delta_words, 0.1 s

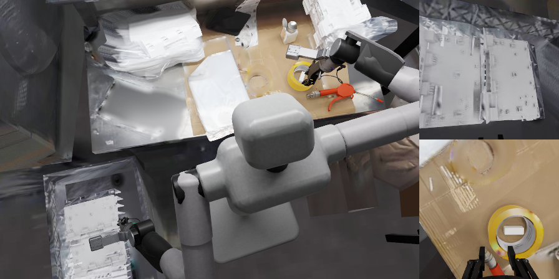R 365 1245 552, -18 98 8, 34 -2 94, 33. L -356 1470 2, -47 88 7, -25 -21 95, 21. Camera 1357, 0 97 24, 100 0 0

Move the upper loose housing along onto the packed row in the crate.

R open 1 L right 2 near 2 tipaway 0 open 1
